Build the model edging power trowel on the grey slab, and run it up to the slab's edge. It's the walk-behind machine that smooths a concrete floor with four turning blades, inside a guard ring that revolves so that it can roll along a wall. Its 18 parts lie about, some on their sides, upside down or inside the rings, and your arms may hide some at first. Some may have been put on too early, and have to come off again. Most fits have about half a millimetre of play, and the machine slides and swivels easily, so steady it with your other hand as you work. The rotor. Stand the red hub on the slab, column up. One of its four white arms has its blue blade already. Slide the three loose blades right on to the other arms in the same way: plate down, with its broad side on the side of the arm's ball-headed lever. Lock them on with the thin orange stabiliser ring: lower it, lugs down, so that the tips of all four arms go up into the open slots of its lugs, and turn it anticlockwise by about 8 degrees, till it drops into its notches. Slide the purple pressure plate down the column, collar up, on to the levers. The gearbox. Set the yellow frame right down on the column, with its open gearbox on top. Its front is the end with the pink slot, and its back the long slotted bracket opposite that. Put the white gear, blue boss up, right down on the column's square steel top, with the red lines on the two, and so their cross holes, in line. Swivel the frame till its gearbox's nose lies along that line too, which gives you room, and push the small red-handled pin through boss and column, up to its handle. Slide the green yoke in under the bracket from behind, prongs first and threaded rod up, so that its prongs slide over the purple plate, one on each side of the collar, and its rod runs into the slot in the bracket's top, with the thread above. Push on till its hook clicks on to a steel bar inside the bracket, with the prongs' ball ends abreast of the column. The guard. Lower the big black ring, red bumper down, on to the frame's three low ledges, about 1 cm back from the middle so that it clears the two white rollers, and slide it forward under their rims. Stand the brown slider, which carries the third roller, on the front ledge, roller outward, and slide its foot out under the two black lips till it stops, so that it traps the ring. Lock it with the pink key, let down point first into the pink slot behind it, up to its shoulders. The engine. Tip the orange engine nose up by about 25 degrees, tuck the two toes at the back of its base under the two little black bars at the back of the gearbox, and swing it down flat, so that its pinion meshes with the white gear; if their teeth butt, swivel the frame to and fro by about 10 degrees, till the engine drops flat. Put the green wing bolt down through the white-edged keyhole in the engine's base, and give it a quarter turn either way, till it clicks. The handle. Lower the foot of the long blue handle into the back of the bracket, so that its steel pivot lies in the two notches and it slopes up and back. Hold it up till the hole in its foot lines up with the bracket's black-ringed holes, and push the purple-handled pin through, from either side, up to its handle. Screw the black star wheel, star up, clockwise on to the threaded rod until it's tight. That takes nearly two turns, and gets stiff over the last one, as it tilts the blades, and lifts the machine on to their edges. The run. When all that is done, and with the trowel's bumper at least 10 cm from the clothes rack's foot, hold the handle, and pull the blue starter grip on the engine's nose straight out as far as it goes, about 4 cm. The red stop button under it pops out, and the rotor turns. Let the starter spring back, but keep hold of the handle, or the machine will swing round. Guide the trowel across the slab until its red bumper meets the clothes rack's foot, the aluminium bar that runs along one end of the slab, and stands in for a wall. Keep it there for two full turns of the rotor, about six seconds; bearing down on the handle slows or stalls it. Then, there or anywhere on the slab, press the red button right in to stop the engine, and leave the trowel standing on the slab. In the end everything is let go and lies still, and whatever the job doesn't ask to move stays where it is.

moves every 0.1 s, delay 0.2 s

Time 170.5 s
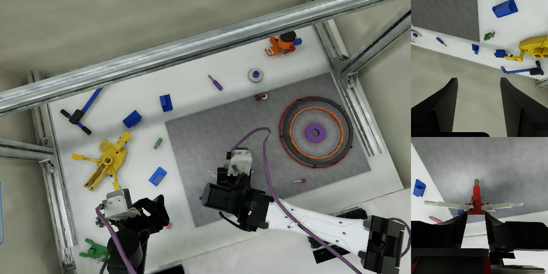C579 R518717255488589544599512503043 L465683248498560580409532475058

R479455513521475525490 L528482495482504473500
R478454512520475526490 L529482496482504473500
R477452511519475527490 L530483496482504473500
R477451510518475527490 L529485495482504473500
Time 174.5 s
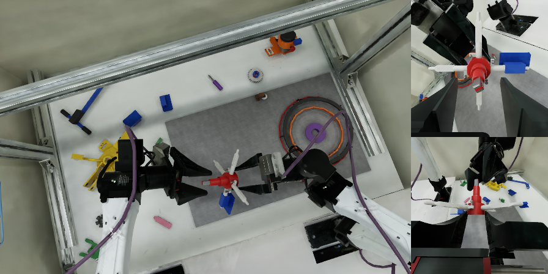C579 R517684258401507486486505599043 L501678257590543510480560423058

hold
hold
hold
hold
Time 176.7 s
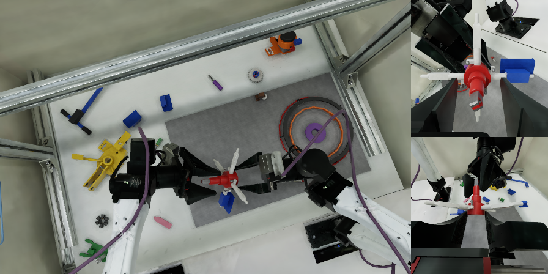C579 R517684259401507487487506599043 L507681257590542508479559422058

L508503505
L506502504
L503500504
L502500504
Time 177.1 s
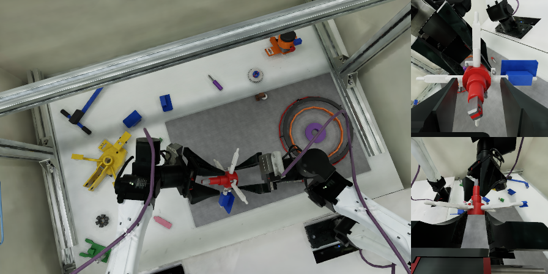C579 R517684259401507487487506599043 L510682257590543508479559422058

L501500503
L501500503
L501500502
hold
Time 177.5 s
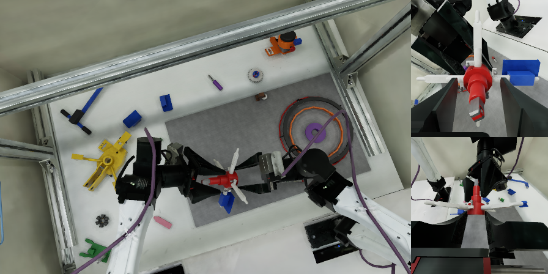C579 R517684259401507487487506599043 L510682258590543509479560423058

hold
hold
L500501500500501500460
L500500500500501500460
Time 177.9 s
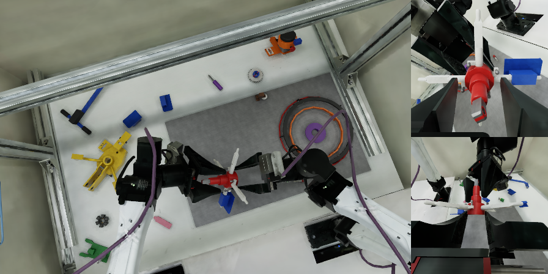C579 R517684259401507487487506599043 L510682258590543510479561424058

L500500500500501499460
L500500500500501500475
L500500500500501500475
L500500500500501500475
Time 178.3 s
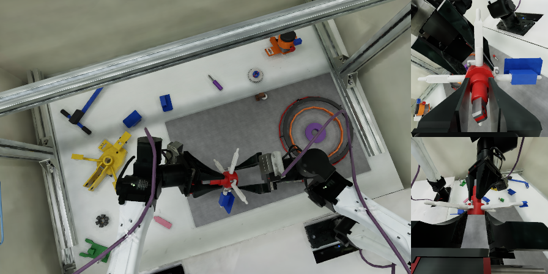C579 R517684259401507487487506599043 L510682258589544510479561424026

hold
hold
hold
hold
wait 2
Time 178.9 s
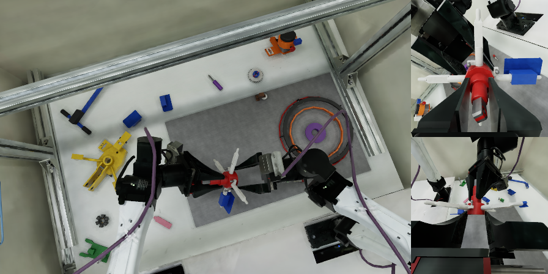C579 R517683259401507487487506599043 L510681258589544510479561424026

hold
hold
R501501500500500500521
R501501500500500500521
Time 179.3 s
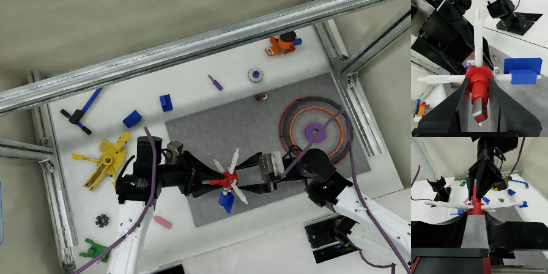C579 R517683259401507487487506599043 L510681258589544510478561424026

R500501500500500500520
R500502499
R501502499 L501497501
R501503499 L501497501
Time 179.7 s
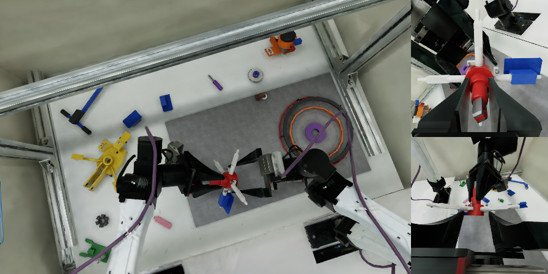C579 R517683259401507487487505599063 L510682258589544509477561424026

R501503500 L501497501
R501503499 L501497501
R501503499 L501497500
R506502500 L500498500
R511502501
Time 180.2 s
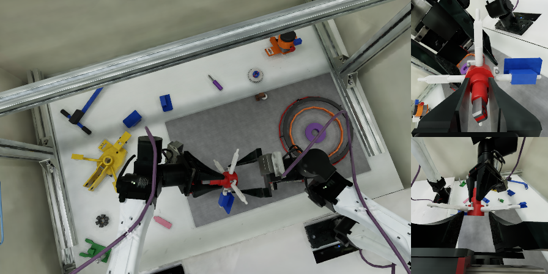C579 R517683259401507487487505599063 L510682258589544509478561424025

R521503501501500499500 L500498499
R530503501501500498500 L500499498
R532509495505501495500 L500499498
R529516490507501491500 L500499498
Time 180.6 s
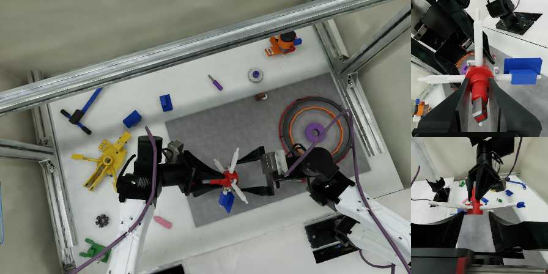C579 R519682260401506488488504599063 L510682259589544509478561424025

R518526484512503487500 L500498498
R511535483514505483500 L500498499
R505541485516508481500 L500498499
R504545486517510479500 L500498499
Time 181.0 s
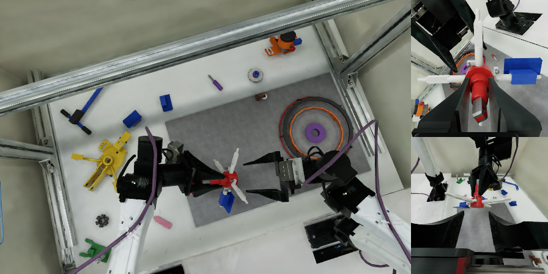C579 R526680258401509491490492599063 L510683259589544509478560423025

R505545491519513479500 L500498499
R507545494520515479500 L500498499
R508542496522515479500
R509540499523516480500
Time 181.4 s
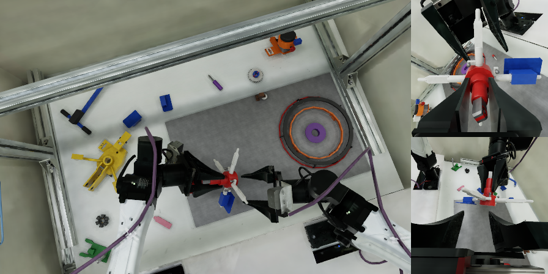C579 R524686251403524498492475597063 L510682259589544509478561424025

R510538502523517480500
R511537503524517480500
R511535504524517481500
R511535504525517481500
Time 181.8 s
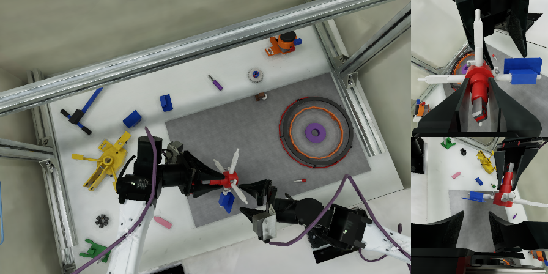C579 R523694245408537512494457590063 L510682258589544510478561424025

R512536505525517480500
R513533505526517481500
R513530505526517482500 L500501500500502501490
R512525504527517483500 L501501501501503504490
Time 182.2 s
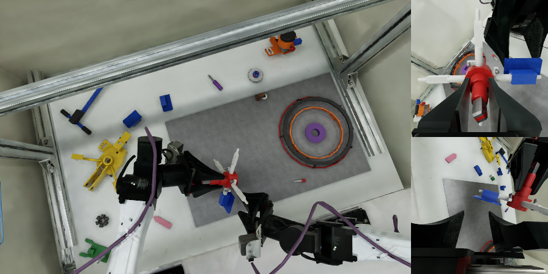C579 R523702241416546528493439579063 L510682258589544510478561424025

R510520504527516485500 L501504501504508508490
R508514503527516487500 L502506504506511513490
R505508502527515489500 L502514507508514518490
R504506500527515490500 L500524506507515522490
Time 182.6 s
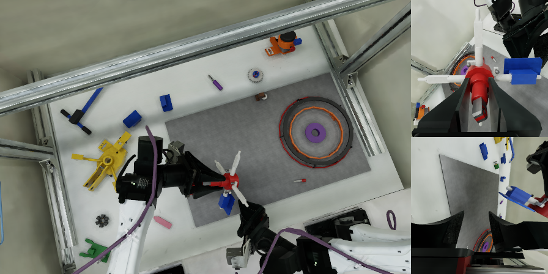C579 R524713238429553547485424563063 L511680258589545507474563426025

R506507499526514490500 L498530503507516525490
R509508500525514489500 L496532501507516526490
R510504502521512491500 L495533501508516527490
R510500504518511493500 L494534501508517527490
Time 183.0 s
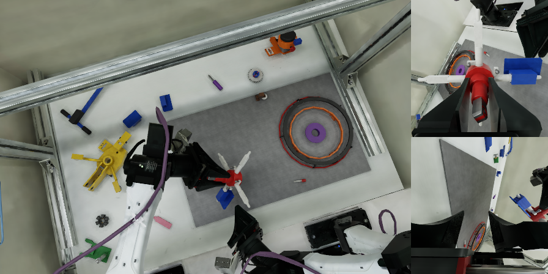C579 R523718234439548563479414546063 L513682260582557500455564438025

R511496506513509497500 L493536502508517527490
R510494507510507498500 L492538503508517527490
R510494507508505499500 L491540504508517528490
R508494506506504499500 L490540505508517528490
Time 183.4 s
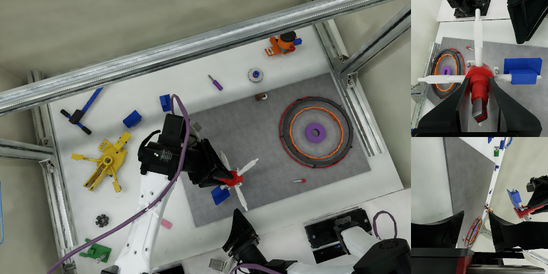C579 R523720233447544572476410537063 L515687260569572494434559453025

R507495505506503499500 L490540506509517528490
R507496505506503499500 L489542506509517528490
R506496504505502499500 L488543507510517528490
R504498503503502499500 L487544509510517528490
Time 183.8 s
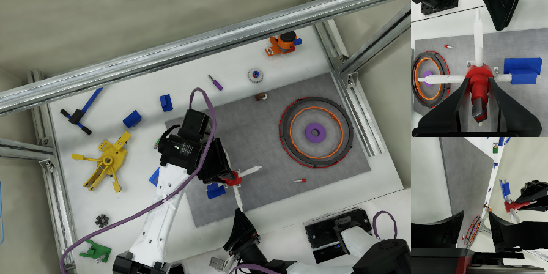C579 R524719234448542575477409535063 L516695261552585491417548471025

R502499502 L486545511511517528490
L486545513512517528490
L486545514512516528490
L486543515512515526490
